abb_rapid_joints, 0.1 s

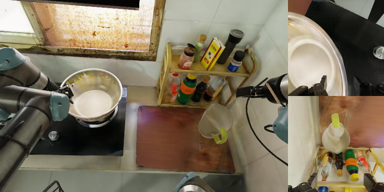R joints 46 -126 110 -96 -70 -42, 381 -361 426, 48 2 -88, -3 100 0, 87. L joints 83 -104 120 -115 -102 -41, 417 332 234, 12 -21 -97, -53 81 -25, 56. Camera 12 36 919, 57 -5 -82, 2 -100 7
T_ROB_R: MoveAbsJ [45.9,-125.6,110.3,-95.7,-69.9,-41.9], vmax, fine, tool0;
T_ROB_R: g_MoveTo 87.3;
T_ROB_L: MoveAbsJ [82.7,-104.1,120.3,-114.8,-101.7,-41.2], vmax, fine, tool0;
T_ROB_L: g_MoveTo 55.5;

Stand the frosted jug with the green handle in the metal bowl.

T_ROB_L: MoveAbsJ [82.8,-104.4,119.8,-113.9,-101.7,-41.1], vmax, fine, tool0;
T_ROB_L: g_MoveTo 56.2;
